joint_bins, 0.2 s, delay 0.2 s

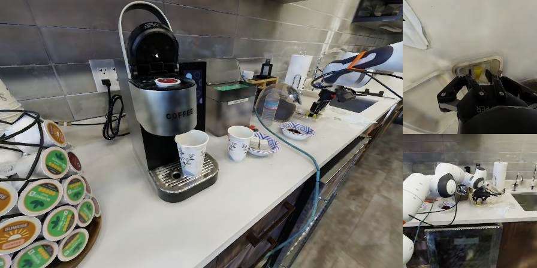R joints -27 56 -10 -59 18 127 -39, 705 -432 24, 21 -1 -98, 4 100 0, 46. Camera 333 618 379, 72 -49 -50, -55 -84 3

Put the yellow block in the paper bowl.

128 128 128 128 128 128 128 1
